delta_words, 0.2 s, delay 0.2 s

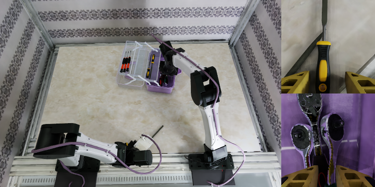R 131 931 662, -4 96 29, 98 9 -17, 20. L -7 951 233, 37 82 43, 74 2 -68, 39. Camera 965, -2 87 49, 100 2 0

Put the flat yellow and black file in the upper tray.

R right 4 up 33 near 15 tipnear 1 tipright 1 close 4 L left 2 down 2 away 3 tipnear 1 cw 1 tipright 1 close 39
